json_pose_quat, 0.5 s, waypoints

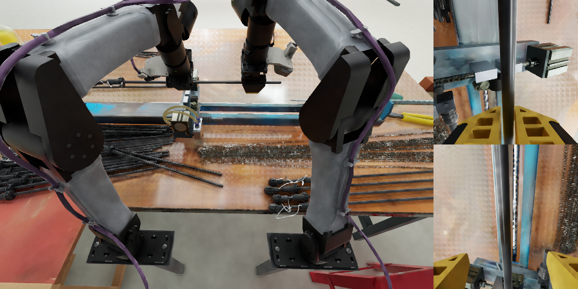R 406 -83 224, 28 -2 -96, -96 1 -28, 63. L 409 113 209, 49 1 -87, 87 1 49, 7. Camera -82 1 551, 60 2 -80, 2 -100 -1
{"right": {"position": [0.406, -0.083, 0.224], "rotation": [0.092, -0.697, 0.703, -0.106], "gripper": 0.063}, "left": {"position": [0.409, 0.113, 0.209], "rotation": [0.175, 0.679, 0.689, 0.180], "gripper": 0.007}}

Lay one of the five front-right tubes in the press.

{"right": {"position": [0.419, -0.275, 0.206], "rotation": [0.165, -0.719, 0.674, -0.050], "gripper": 0.064}, "left": {"position": [0.429, 0.319, 0.215], "rotation": [0.180, 0.687, 0.683, 0.173], "gripper": 0.000}}
